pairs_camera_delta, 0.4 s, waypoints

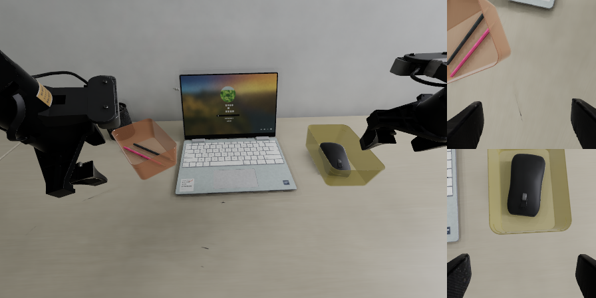R 297 -12 341, 3 39 92, 100 3 -5, 84. L -214 17 330, 4 47 88, 31 83 -45, 72. Camera 392, -1 -77 -64

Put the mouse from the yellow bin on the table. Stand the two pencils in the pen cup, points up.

R: position x=+9 y=-16 z=+81 rotation rx=-10.3 ry=+2.3 rz=+3.6 grip=-5 | L: position x=+8 y=-36 z=+85 rotation rx=-6.5 ry=+8.5 rz=+24.5 grip=-12
